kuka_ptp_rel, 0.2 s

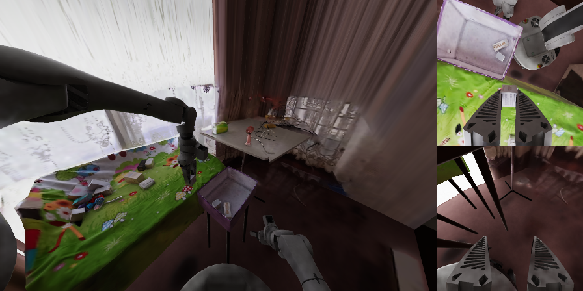R joints -68 1 0 -101 -1 -53 1, 431 -227 -257, 50 1 -87, 0 -100 -1, 119. L joints -67 36 128 -97 -31 27 -68, 511 177 129, -5 4 -100, -93 36 6, 39. Base. Camera 40 25 598, 87 1 -50, 0 -100 -1

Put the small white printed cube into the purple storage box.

L: PTP_REL {A1 1.46, A2 -6.47, A3 -5.82, A4 -4.08, A5 1.40, A6 -2.28, A7 -2.47}
L: GRIP(36.1)
SET_base({forward 0.0, left 0.0, turn_left -0.07})
